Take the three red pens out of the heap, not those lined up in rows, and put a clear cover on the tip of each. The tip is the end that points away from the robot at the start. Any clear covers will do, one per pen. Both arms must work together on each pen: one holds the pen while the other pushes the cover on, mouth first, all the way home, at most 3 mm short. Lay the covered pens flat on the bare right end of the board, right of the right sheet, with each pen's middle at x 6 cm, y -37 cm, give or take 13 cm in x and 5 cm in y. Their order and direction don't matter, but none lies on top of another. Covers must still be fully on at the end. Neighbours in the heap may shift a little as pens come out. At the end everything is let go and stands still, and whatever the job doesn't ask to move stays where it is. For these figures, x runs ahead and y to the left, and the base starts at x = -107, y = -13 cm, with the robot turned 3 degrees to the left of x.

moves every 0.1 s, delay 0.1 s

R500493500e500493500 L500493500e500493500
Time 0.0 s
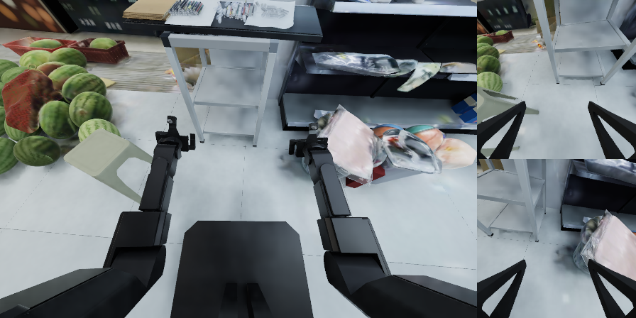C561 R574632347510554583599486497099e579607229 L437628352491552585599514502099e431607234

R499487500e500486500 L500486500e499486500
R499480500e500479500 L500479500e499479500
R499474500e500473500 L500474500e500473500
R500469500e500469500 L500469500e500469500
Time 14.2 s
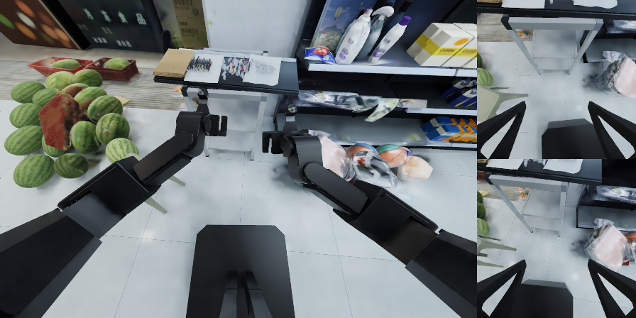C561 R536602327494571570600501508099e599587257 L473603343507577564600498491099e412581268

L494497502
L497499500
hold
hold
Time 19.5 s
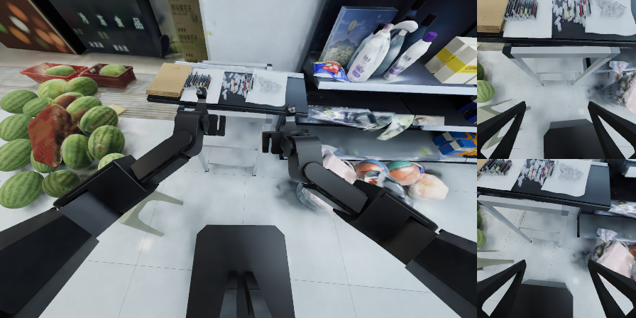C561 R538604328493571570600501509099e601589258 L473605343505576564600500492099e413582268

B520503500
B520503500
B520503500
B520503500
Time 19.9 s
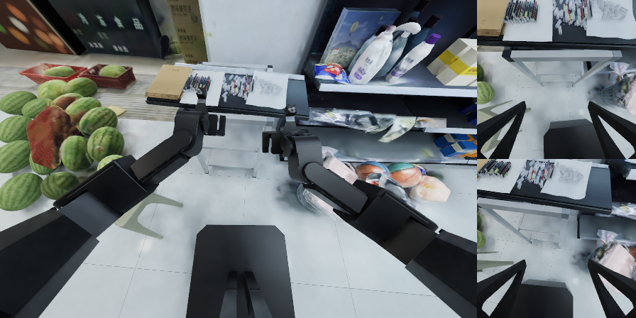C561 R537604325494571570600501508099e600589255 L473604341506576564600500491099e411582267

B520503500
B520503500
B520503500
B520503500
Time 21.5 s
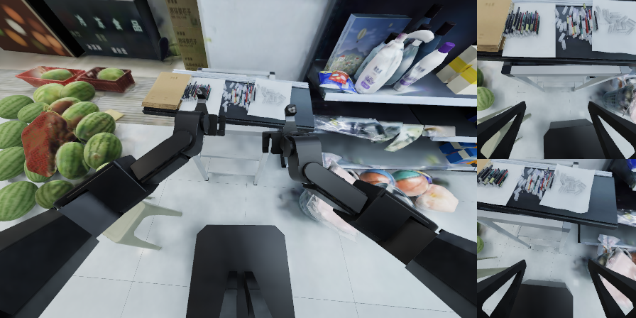C561 R535607334494571570600501507099e597592263 L470608350506576564600500490099e409585276

B520503500
B520503500
B520503500
B520503500
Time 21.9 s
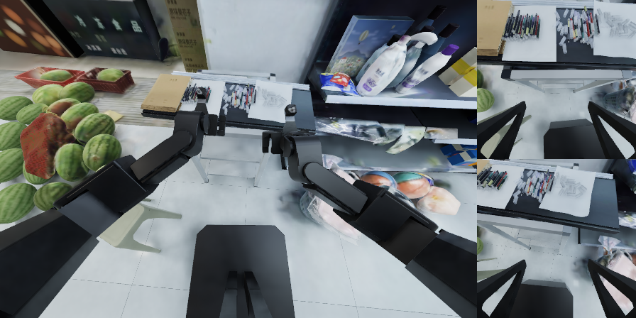C560 R537605332493571570600501509099e601590263 L472606347505576564600500492099e412583271

B520503500
B520503500
B520503500
B520503500
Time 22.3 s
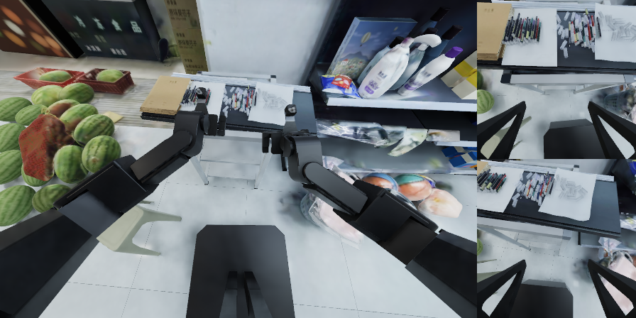C561 R538604328494571570600501508099e601589258 L474605344506576564600500491099e413582269

B520503500
B520503500
B520503500
B520503500
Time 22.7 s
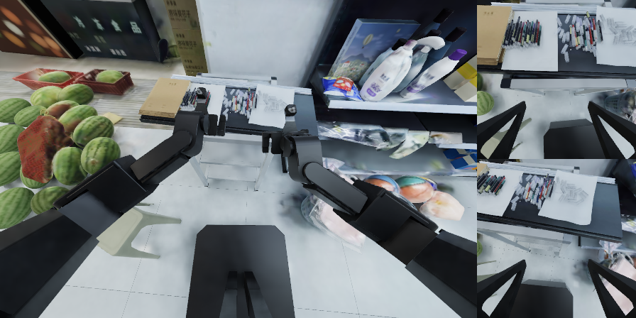C561 R536605329493571570600501509099e600590259 L472605344505576564600500492099e412583269

B520503500
B520503500
B520503500
B520503500
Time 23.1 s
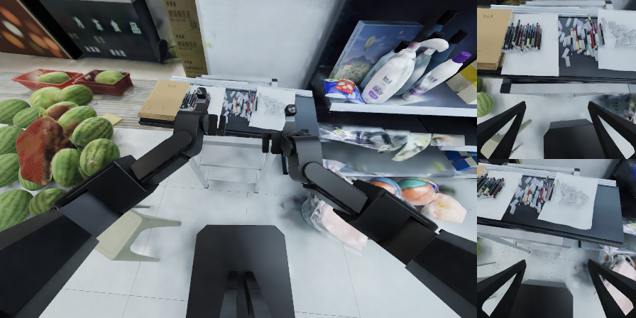C561 R539608326494571570600501508099e602593256 L474609342506576564600500490099e413586268

B520503500
B520503500
B520503500
B520503500
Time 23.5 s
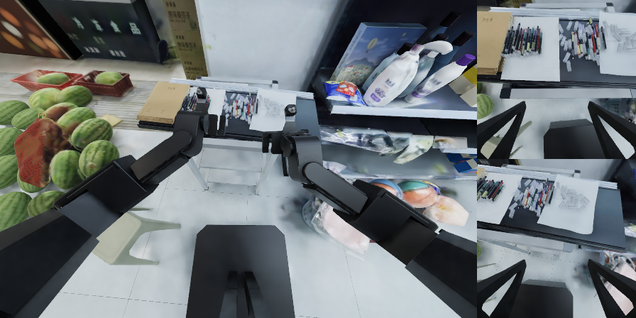C561 R537605332495571570600501507099e599590261 L473606349507576564599500490099e411583275

B521503500
B520503500
B521504500
B520504500
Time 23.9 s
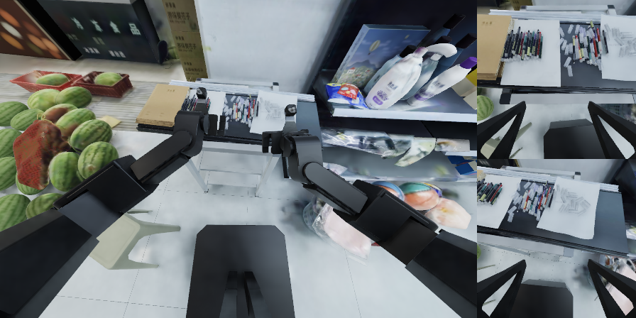C560 R538604332494571570600501508099e601589262 L473604347506576564600500491099e412582273

B520504500
B520503500
B520503500
B520503500
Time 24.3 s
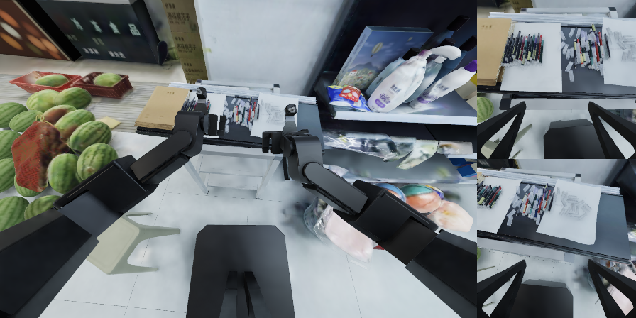C561 R539605327495571570600501507099e601590257 L475605343506576564600500490099e413583269

B520503500
B520503500
B520503500
B520503500
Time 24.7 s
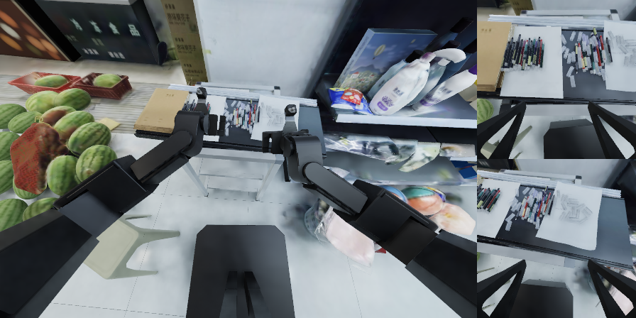C561 R537609333494571570600501508099e601594263 L473610349506576564600500491099e412587274

B520503500
B520503500
B520503500
B520503500
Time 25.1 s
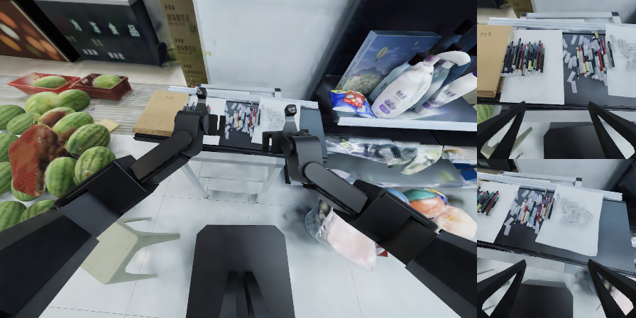C561 R537604330494571570600501508099e600589260 L473605346506576564600500491099e411582271

B520503500
B520503500
B520503500
B520503500
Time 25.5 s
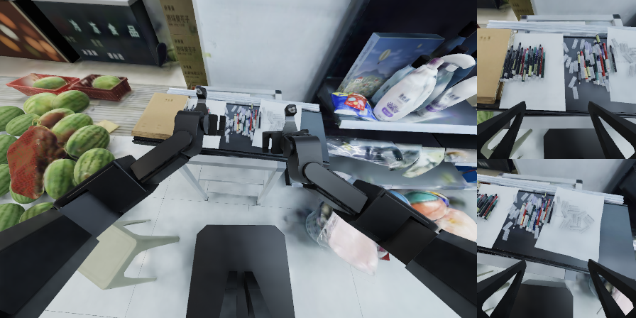C561 R534605334493571570600501509099e597590264 L469606349505576564600500492099e409583274

B520503500
B520503500
B520503500
B520503500
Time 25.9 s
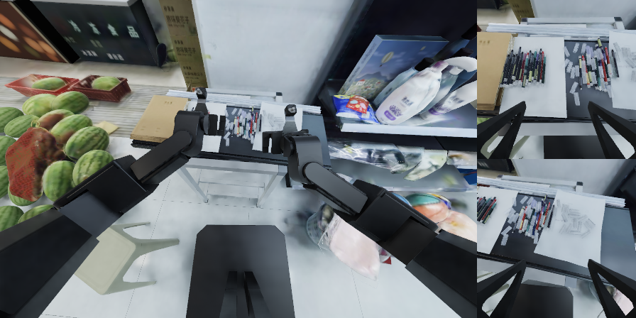C561 R538605332494571570600501508099e601590261 L474606347506576564600500491099e413584273

B520503500
B520503500
B520503500
B520503500
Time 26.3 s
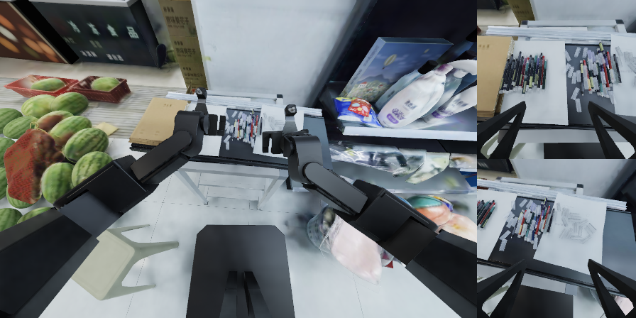C561 R537604332493571570600501509099e601589262 L473604347505576564600500492099e412582272

B520503500
B520503500
B515503500
B510503500
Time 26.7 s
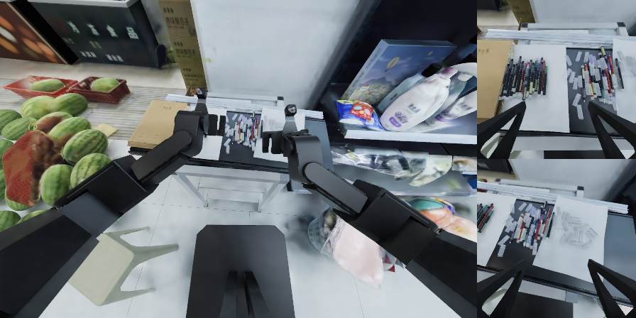C561 R538603329494571570600501508099e600588258 L473604344506576564600500491099e412581270

B506502500
hold
hold
hold
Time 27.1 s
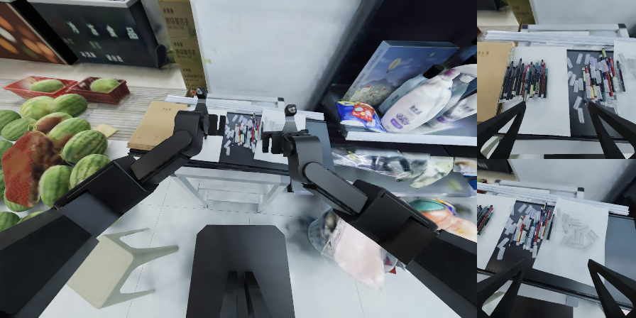C561 R535606330494571570600501508099e599591260 L471606346506576564600500491099e410584271

hold
R492501503499501500460 L504501506498502500460
R485503506498501500460 L509504512495504501460
R470505512499501500460 L515506522493505502460
R463507515498502499460 L522509527491507502460
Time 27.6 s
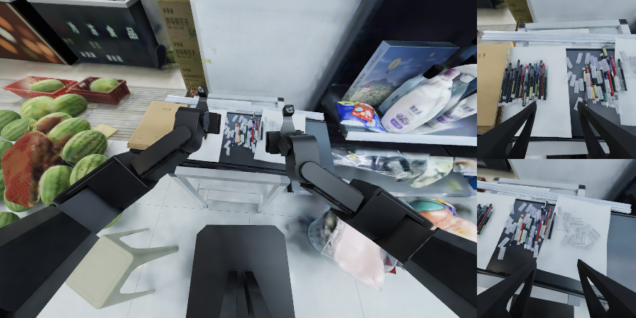C561 R533607331494572569600501507057e596592262 L471607349506579561599501488057e411582273

R470508511498502499460 L522509519493506501474
R472508513498502499472 L518510519493505501490
R471510514497503499490 L520514521491507502500
R466508515 L521512523492505502500
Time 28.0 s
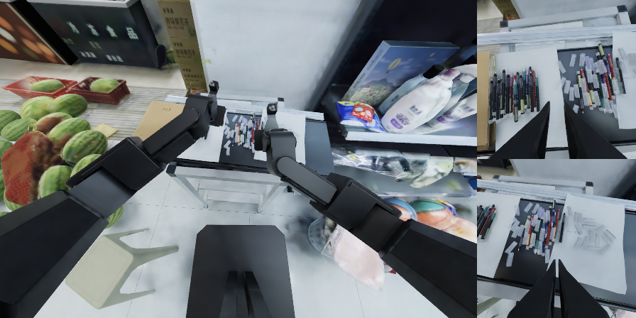C561 R522610335497575566600501504002e585594268 L478611357510585552598502478022e416578282

R465508514498502500500e465497520 L523511524492506501500
R468513515497503499500e465495519 L523517523491507502500e526481528
R468511515497501498500 L518516522492505503500e525481526
R470515513497501499500 L518516523493505504500
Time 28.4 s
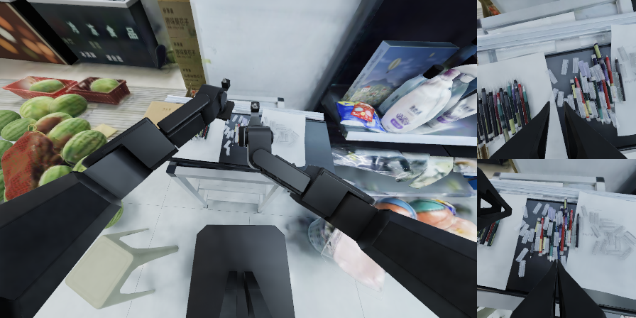C561 R510614340498577564600501501001e572594274 L485615366513591541595501469022e425573291

R476520514498502499500 L519519521492505502500
R480520513497502499500 L519521518492504502500
R487512508497502500500 L512512511495502501500
R495510508 L507511506496501501500
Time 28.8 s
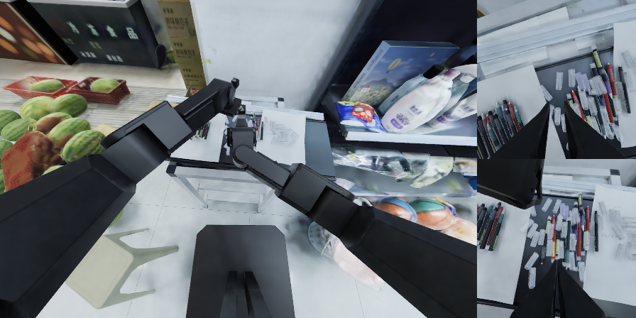C561 R502621343500578562600500500001e563594276 L491621374512594532592501462022e435567299

R497511509 L507512505497502501500
R497514506 L511512505497502501500
R496512503 L514508503
R495511501e495498502 L511506501
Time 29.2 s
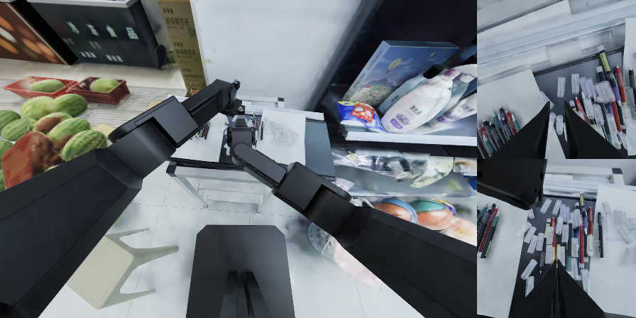C561 R502624347500578563600500499001e561594276 L491625377511595529592501461022e439565301

R495511499e496498501 L508506500
R496509501 L508505500
R496507501 L510504499
R496508500 L511501498
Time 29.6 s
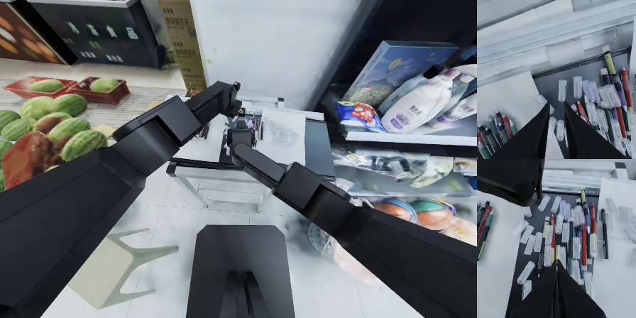C561 R502627348501578563600500499001e560594276 L491627378511595529592501461022e441565302

R494507499 L511500498
R494505499 L510499498
R494504498 L510499498
R495503498 L510498498
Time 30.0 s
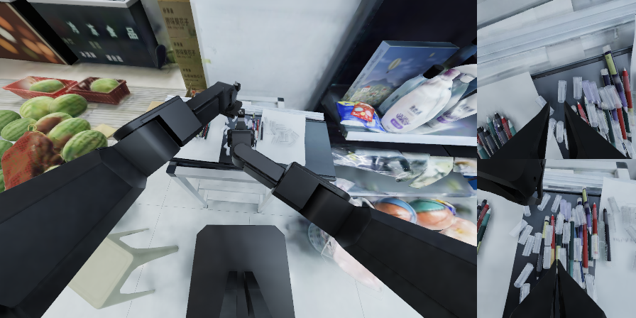C561 R502629348501578563600500499001e560594276 L491628378511595529592501461022e442565302

R495503498 L511498498
R495503498 L508498499
R495503498 L504499499
R496502498
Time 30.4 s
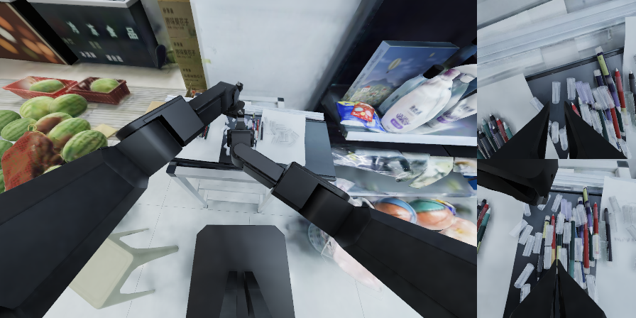C561 R501629348501578562600500499001e560594276 L494627377512595528592501460022e443565302

R498501498
R499501498
hold
hold
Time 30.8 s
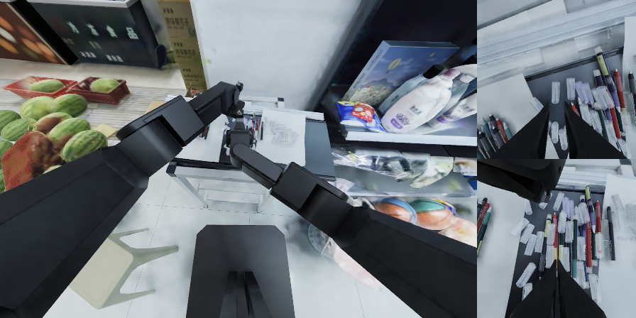C561 R501630348500579562600500499001e559595276 L494627377512595528592501460022e443565302

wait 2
R500501500500499500500
R500503500500498500500
R501505500500498500500
R503506500500498499500
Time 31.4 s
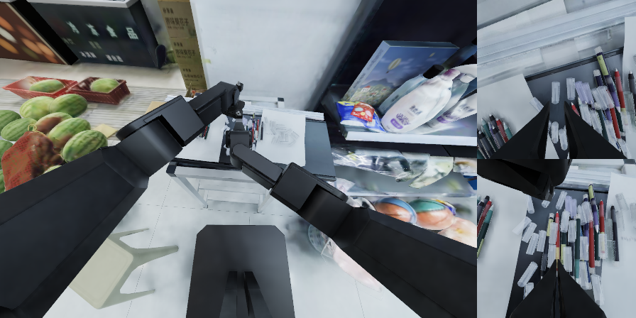C561 R500630348499578562600501501001e559595275 L494627377512595528592501460022e443565302

R504504500
R505502500
R505501501
R505500501
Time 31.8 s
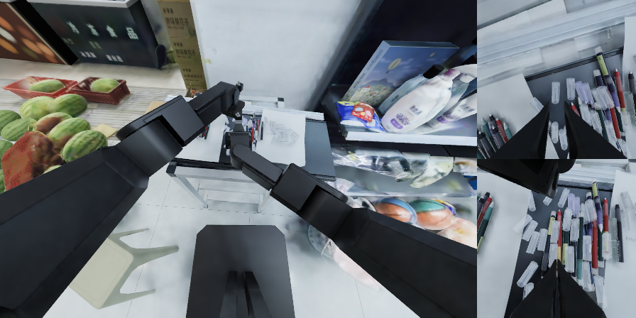C561 R499631348498579562600501503001e559595275 L494627377512595528592501460022e443565302

R505500501
R505500501
R504500501
R504500501
R504500501
R503500501
R502499500
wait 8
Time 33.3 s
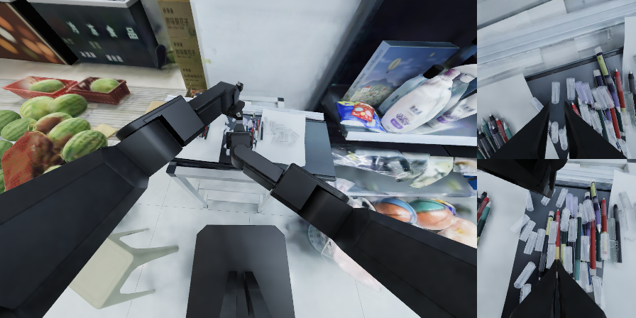C561 R500632348498578562600500502001e559595275 L494627377512595528592501460022e443565302

hold
hold
hold
R499498501
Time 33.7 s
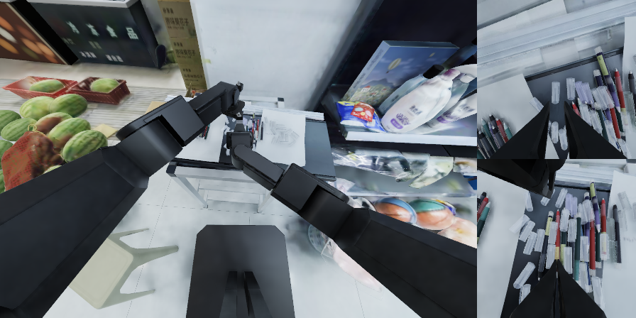C561 R500632348499578562600500502001e560595275 L494627377512595528592501460022e443565302

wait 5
R501499500 L502501503500501500500
R502500501500501500500 L503503506
R503503500 L503505507499501500500
R502505499 L508503508
R502507498 L507504507500501500500
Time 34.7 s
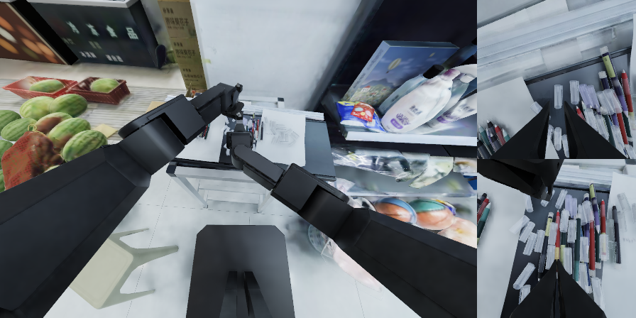C561 R500632348499578563600500502001e560595275 L494630379513595528591500458022e445564303

R502509497 L505506505
R502509496 L503508504499501501500
R502509494 L504507503
R502508490 L504505503
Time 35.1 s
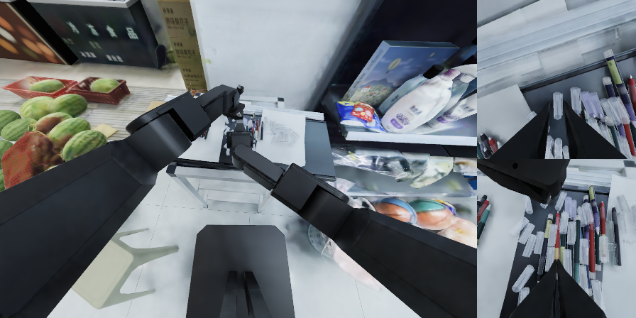C561 R501632349498577564600500502001e560595275 L495633381513595528590500457022e450562305

R503508487 L504505501
R502508481e507503494 L503506499
R503508477e508504492 L502504498
R500507476 L502503498500500500495
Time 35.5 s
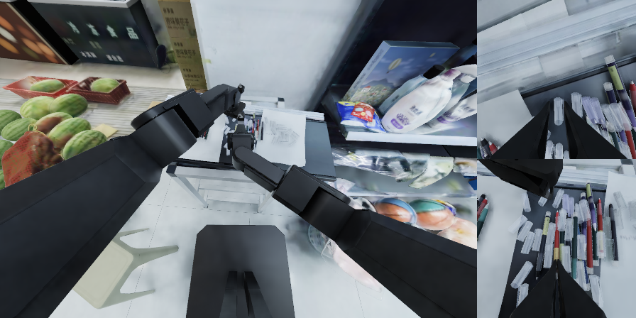C561 R502632347499577564600500501001e561596274 L496633383513595528590501457022e453560306

R498507477 L501503498500500500495
R498507481 L502503497499501500492
R498507485 L501503496499501500492
R499503489 L501503497499500500493
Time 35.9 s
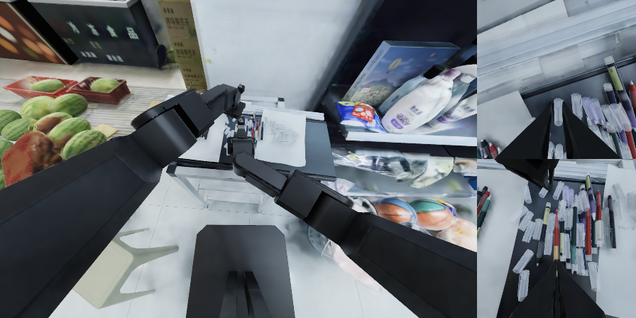C561 R502632342499577564600501501001e562597272 L496633383513595529590501456014e453560306

R499500491 L502503497499500500495
R499498493 L502503497499500500495
R499495495 L501503497499500500495
R499493497 L501503497499500500506
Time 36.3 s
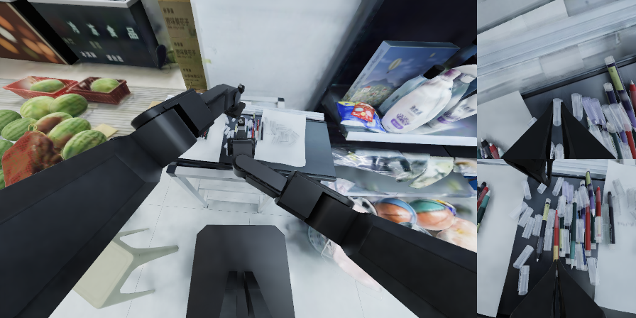C561 R502632340499579562600500501001e563597272 L496633383513595529590501456011e453560306

R499490499 L501503497
R498490500501499500520 L501503497
R497490502502499501520 L501503497
R496490503502499501513 L501503497
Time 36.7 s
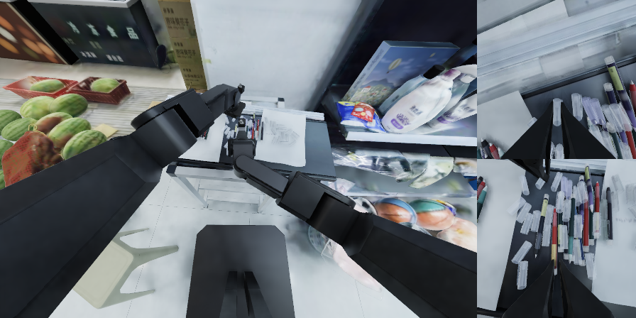C561 R503632339500580560600500501014e563597272 L496633383513595529590501456011e453560306

R497491503 L501503497
R497491503 L501503497
R497491503 L502503497
R497491503 L501503497
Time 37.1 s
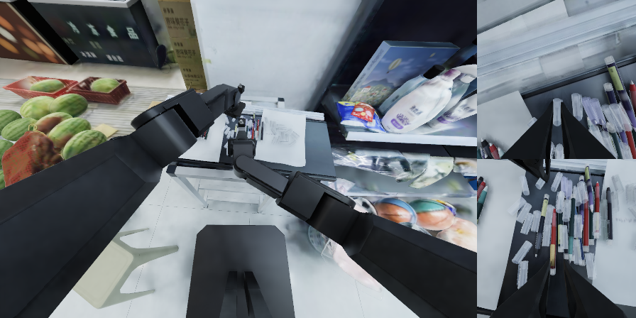C561 R502632339500580560600500501021e563597272 L496633383513595529590501456011e453560306

R498492503 L501503497
R498495502 L501503497
R499497500 L501503497
L501503497
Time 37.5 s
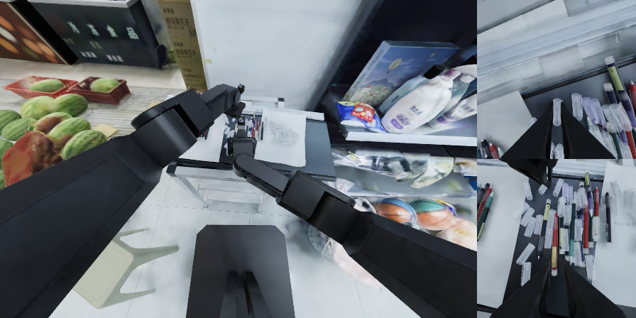C561 R502630339499579561600501501021e563596273 L496633383513595529590501456011e453560306

L501503497
L501503497
L501503497
L501503497
R497500498500502500500 L501499497
R494501496500504500500 L501496498
R492505495 L501486499500499498500
R489507494 L499477502501497496500
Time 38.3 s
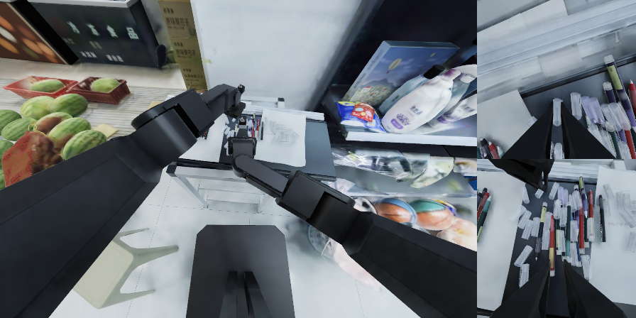C561 R503629340501578563600500498021e563596273 L496633382513595527590500457011e452560306

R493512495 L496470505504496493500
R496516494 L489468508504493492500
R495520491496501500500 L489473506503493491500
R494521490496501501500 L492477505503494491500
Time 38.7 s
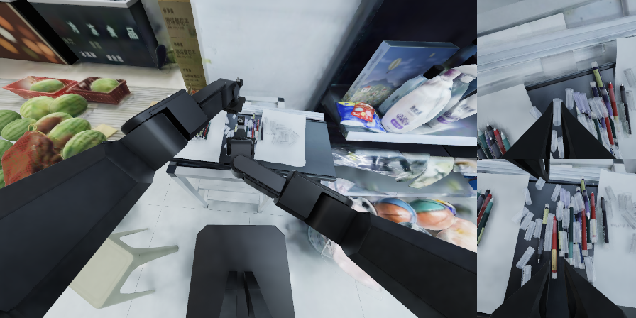C561 R502630340502576564600499498021e562597272 L496626382518594530593493463009e446562304

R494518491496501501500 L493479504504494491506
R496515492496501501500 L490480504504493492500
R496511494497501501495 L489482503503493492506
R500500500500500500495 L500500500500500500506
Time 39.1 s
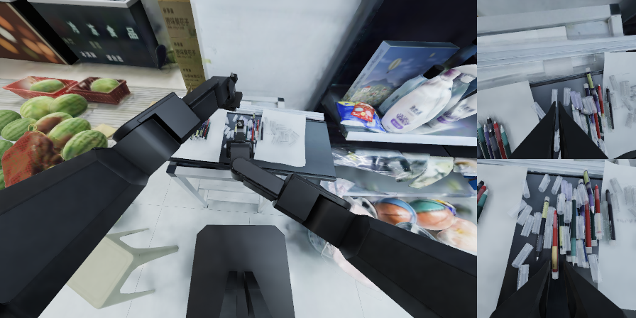C561 R502633340502576564600499498020e561598271 L495621382526591533594484471004e441565302

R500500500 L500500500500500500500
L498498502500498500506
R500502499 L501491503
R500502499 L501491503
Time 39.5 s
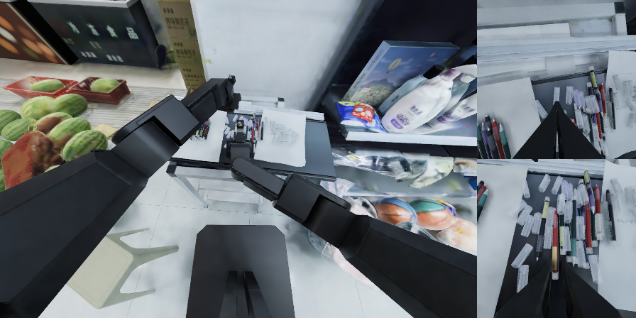C561 R501633340502576564600499499016e561598271 L494623381525591532595483473000e440566301

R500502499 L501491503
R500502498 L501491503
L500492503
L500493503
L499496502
